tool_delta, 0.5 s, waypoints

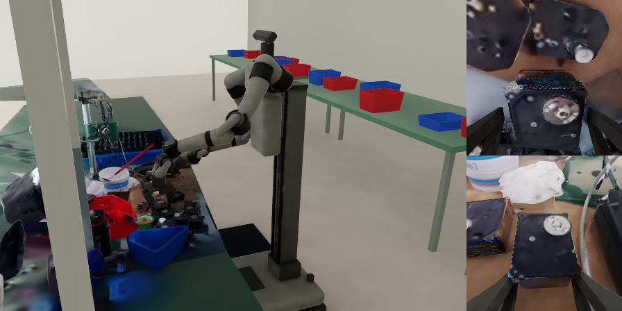R -359 789 1881, -83 43 -37, -40 1 92, 49. L -297 780 1539, 1 100 0, 80 -1 60, 76. Base. Camera 814, 0 34 94, 100 0 0

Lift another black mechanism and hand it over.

R498500500501500499515 L502500501501500500438 B499500500
